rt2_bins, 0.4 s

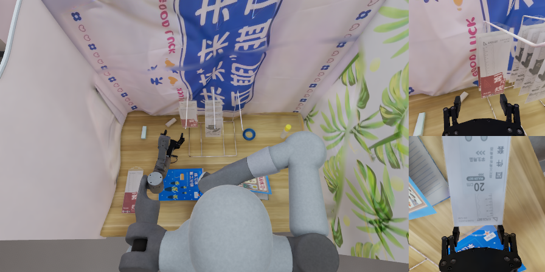R 217 36 79, -1 -4 -100, -87 49 -1, 67. L 466 224 194, 95 -14 -27, -15 -99 -2, 71. Camera 35 54 1211, 39 2 -92, 5 -100 -1

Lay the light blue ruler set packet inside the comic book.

0 136 121 112 128 129 130 61 128 128 128 128 128 128 0
